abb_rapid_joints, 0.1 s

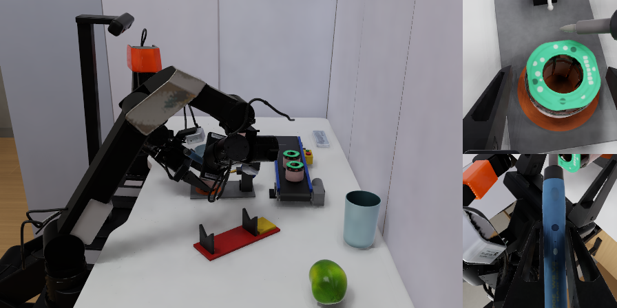R joints 23 121 -93 66 57 15, 253 -69 106, -40 75 -52, -13 -61 -78, 15. L joints -73 118 -63 -1 53 -50, 257 -16 31, 81 -5 -58, -7 -100 0, 69. Camera 354 -1099 573, -3 92 -40, 100 4 0
T_ROB_R: MoveAbsJ [22.7,120.7,-93.4,66.5,57.3,14.9], vmax, fine, tool0;
T_ROB_R: g_MoveTo 14.5;
T_ROB_L: MoveAbsJ [-73.2,118.5,-63.2,-1.1,53.0,-49.9], vmax, fine, tool0;
T_ROB_L: g_MoveTo 69.2;

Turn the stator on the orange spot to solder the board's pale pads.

T_ROB_R: MoveAbsJ [22.6,120.5,-94.7,67.5,57.8,14.3], vmax, fine, tool0;
T_ROB_R: g_MoveTo 0.0;
T_ROB_L: MoveAbsJ [-72.9,117.8,-61.0,-4.7,51.7,-47.2], vmax, fine, tool0;
T_ROB_L: g_MoveTo 69.8;
